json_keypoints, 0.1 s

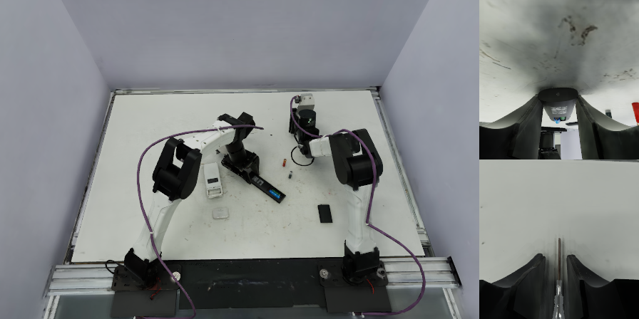R 578 -208 23, 93 0 -36, 1 -100 2, 24. L 336 -18 13, -14 -21 -97, 75 -66 3, 40. Camera -170 19 950, 52 0 -85, -2 -100 -2
{"right": {"points": [465.8, -208.7, 65.3, 577.7, -186.3, 22.2, 578.2, -230.2, 22.9]}, "left": {"points": [353.1, 7.6, 129.2, 358.5, -37.4, 14.1, 313.7, 2.3, 12.1]}}

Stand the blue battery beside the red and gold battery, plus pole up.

{"right": {"points": [438.1, -209.7, 123.7, 550.3, -178.5, 87.1, 553.9, -222.5, 87.5]}, "left": {"points": [354.3, 10.2, 120.2, 355.1, -24.4, 3.2, 320.3, 3.4, 3.2]}}
